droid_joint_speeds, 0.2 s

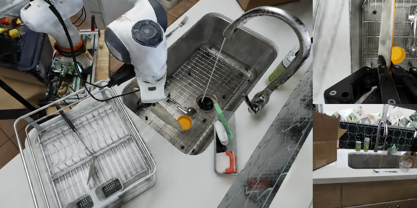R joints -50 5 2 -119 3 123 -5, 380 -413 322, 2 3 -100, 72 70 3, 5. Camera 367 -756 976, 3 46 -89, 100 -8 0

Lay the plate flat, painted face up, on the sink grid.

[0.00, 0.00, 0.00, 0.00, 0.02, 0.01, -0.01, 1.00]
